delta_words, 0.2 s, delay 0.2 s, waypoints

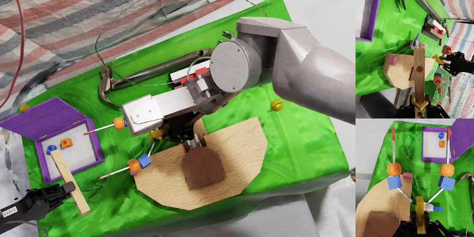R -157 576 66, -63 72 -27, -40 0 92, 11. L -330 516 -50, 65 65 40, 46 -75 48, 16. Camera 713, -22 96 15, 98 22 0

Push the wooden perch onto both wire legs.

R right 0 tipaway 0 close 11 L right 16 up 31 away 30 tipaway 11 cw 12 tipright 6 close 16
